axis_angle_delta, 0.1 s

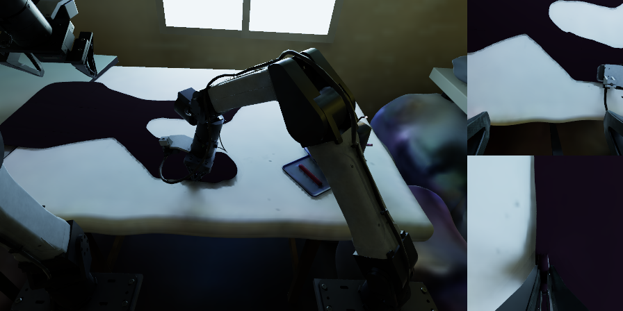R 312 97 22, 0 26 -97, 99 -12 -4, 8. L 273 315 325, 48 -1 -87, -1 -100 0, 98. Camera -219 -2 542, 77 0 -64, 2 -100 2

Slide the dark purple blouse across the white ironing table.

right position: -1.1 3.6 1.6; rotation: 0.16 -0.20 -0.97 9.9; gripper: 0.0
